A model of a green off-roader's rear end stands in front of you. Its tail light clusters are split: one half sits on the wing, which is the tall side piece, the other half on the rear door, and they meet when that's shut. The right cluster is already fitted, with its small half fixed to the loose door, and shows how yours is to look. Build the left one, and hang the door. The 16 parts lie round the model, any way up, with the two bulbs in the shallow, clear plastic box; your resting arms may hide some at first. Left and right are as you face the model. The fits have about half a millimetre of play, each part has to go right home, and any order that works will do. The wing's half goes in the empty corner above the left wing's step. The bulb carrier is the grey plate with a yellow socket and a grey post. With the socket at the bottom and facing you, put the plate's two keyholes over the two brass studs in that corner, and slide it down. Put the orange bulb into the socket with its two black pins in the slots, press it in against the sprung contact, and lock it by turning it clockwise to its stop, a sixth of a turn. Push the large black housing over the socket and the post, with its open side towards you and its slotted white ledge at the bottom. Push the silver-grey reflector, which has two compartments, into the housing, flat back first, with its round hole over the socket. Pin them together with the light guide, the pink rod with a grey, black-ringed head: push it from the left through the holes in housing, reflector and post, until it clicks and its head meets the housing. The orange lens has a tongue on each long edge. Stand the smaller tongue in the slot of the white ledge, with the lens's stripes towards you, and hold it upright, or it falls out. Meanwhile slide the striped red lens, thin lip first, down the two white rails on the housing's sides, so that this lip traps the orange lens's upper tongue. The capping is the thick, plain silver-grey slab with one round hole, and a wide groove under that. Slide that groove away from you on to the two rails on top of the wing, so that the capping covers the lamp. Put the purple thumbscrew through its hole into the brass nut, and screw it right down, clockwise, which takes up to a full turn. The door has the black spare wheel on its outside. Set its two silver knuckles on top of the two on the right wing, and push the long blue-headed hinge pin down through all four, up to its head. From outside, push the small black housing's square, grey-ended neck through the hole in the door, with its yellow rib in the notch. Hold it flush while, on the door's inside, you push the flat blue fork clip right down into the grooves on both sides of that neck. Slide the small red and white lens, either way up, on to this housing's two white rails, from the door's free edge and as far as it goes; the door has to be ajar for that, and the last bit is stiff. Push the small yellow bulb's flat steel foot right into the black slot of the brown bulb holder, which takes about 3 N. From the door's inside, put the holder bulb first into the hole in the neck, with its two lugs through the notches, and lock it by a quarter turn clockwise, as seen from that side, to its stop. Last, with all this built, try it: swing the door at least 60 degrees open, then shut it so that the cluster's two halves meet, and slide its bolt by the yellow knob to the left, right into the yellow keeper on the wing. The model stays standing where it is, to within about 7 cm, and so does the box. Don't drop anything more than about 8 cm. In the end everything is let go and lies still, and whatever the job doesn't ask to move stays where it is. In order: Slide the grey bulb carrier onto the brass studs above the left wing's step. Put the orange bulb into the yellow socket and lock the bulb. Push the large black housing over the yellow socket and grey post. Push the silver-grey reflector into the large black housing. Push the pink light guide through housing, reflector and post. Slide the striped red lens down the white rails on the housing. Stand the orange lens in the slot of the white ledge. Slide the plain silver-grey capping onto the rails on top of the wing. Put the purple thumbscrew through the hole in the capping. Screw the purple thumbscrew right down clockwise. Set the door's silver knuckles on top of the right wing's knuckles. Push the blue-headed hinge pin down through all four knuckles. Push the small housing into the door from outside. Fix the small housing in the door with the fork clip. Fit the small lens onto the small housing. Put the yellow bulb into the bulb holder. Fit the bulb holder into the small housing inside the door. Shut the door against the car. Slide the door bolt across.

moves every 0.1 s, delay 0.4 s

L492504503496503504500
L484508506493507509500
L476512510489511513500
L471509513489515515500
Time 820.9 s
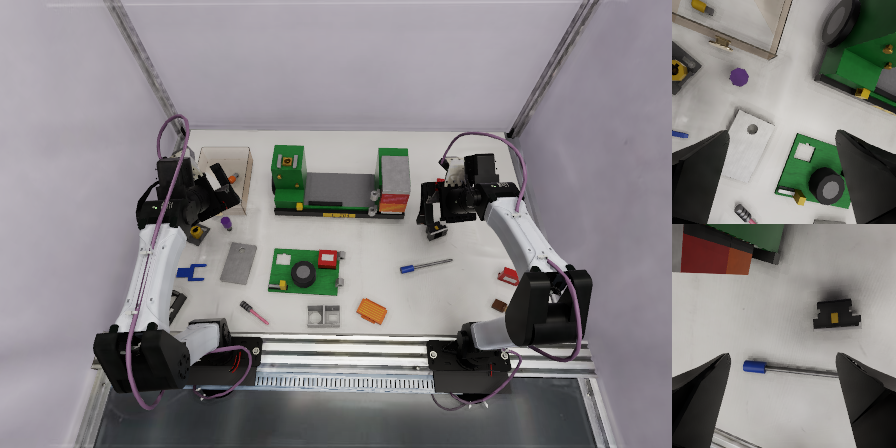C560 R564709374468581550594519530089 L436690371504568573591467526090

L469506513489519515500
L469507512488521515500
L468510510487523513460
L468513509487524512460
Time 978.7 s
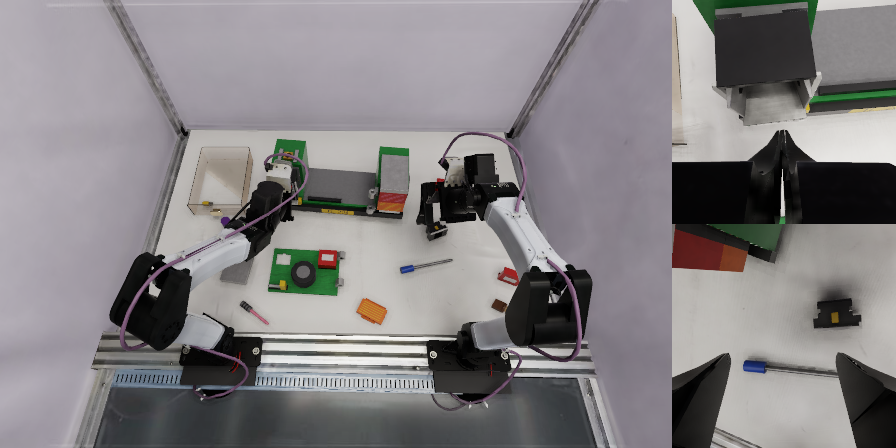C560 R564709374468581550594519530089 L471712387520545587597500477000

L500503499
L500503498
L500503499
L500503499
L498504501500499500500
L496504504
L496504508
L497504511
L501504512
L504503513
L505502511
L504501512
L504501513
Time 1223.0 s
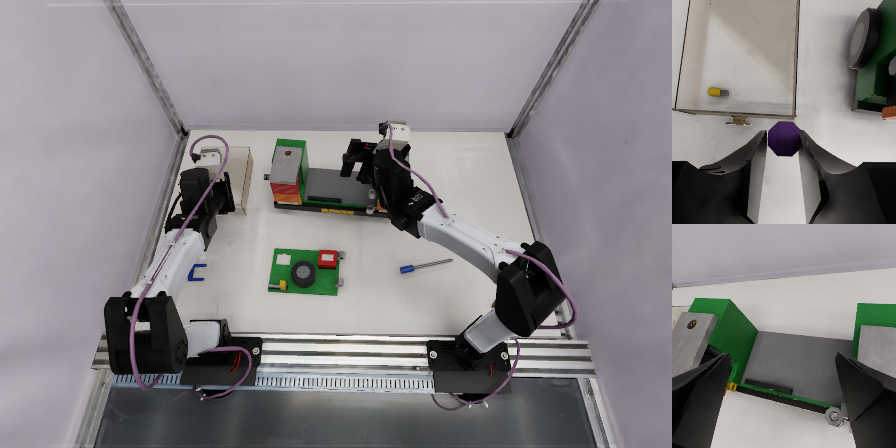C560 R516677402478518596596522518089 L434701387501551586600496501026

R497505508505495506500 L509470508498491502490
R497505508505496506500 L508470508499491502490
R496503506504496505500 L510468512499491502490
R496502504503497504500 L513465515499491502490
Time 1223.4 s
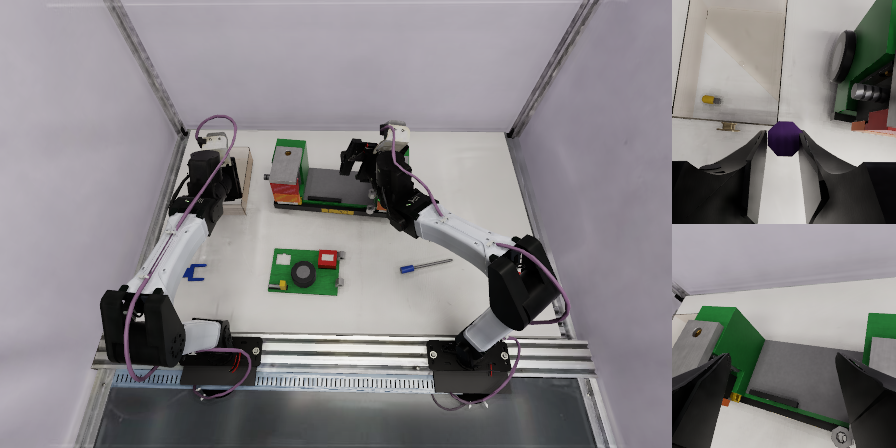C560 R515678405475512596594526521089 L439694390500553585600495503026

R497502502502497503500 L512468514500491503490
R498501502502498503500 L514469515500491503490
R499502502501498502500 L514471514500491503490
R499504502 L510474513500491503490
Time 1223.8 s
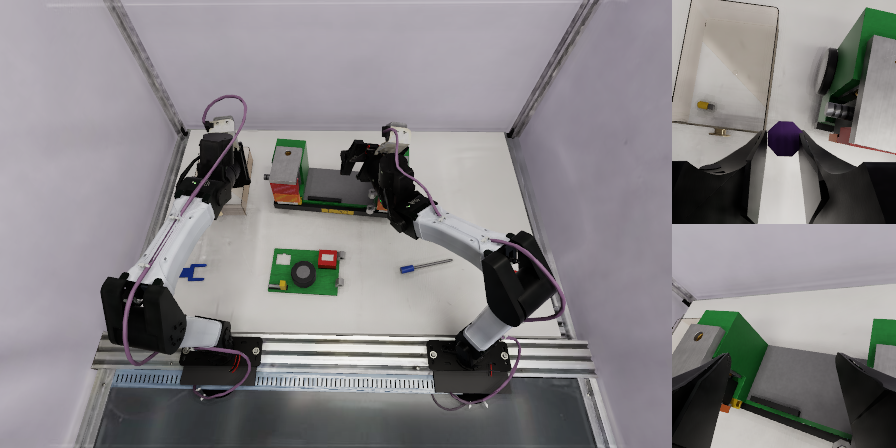C560 R515679407473508596593528524089 L445686395496554584600495507026

R499504501 L513474516501491503490
R499504501 L514476516501491503490
R499502500 L513478515501492504490
L518480517501492504490
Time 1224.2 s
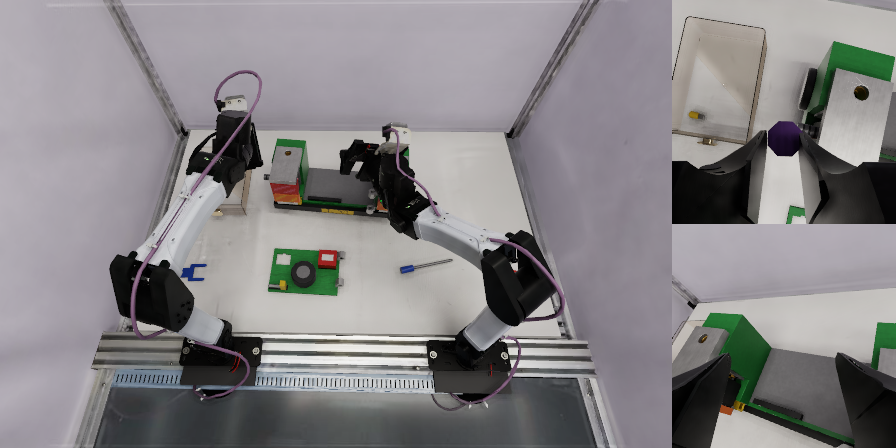C560 R514678407472506596592529525089 L454677403493553584599495511026

L519483516501491504490
L520482517502491504490
L522491515502491504490
L519498510502491504490
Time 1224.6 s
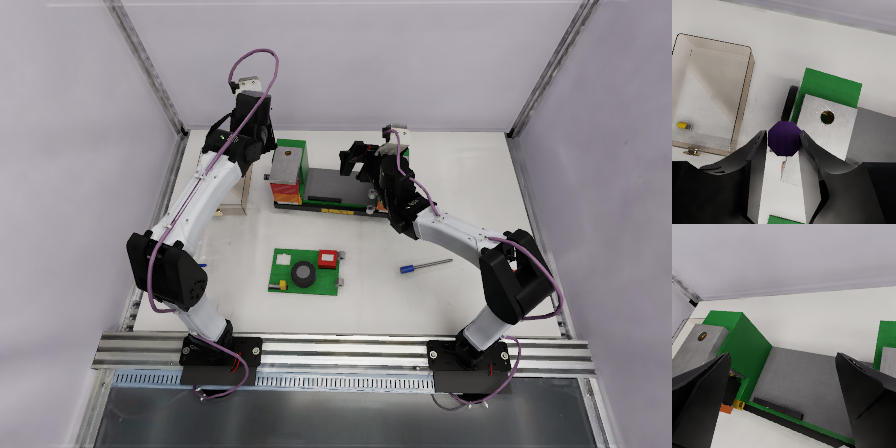C560 R514679407470506595592530526089 L461672409490553584599495514026

L513501507502491504490
L504505503502493504490
L496505500502493503490
L490504499503494503490
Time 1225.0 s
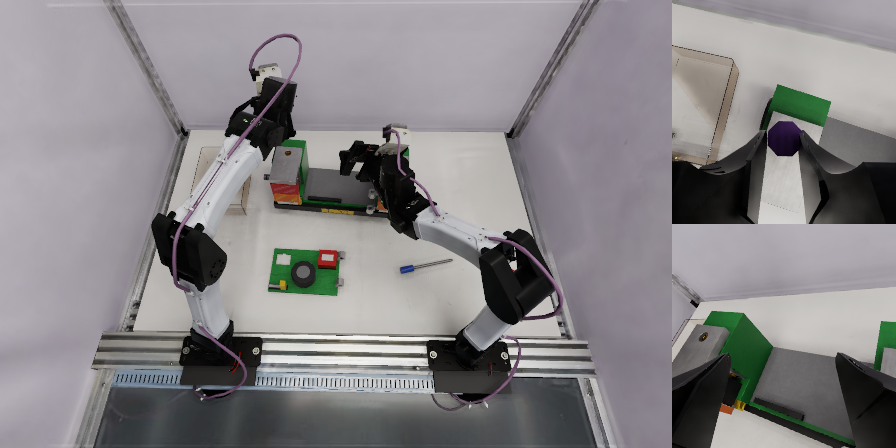C560 R514679407470506595592530526089 L471670416488552585599496517026

L490502499503495503490
L491498499504495502490
L492491499506496501490
L491490499506496501490
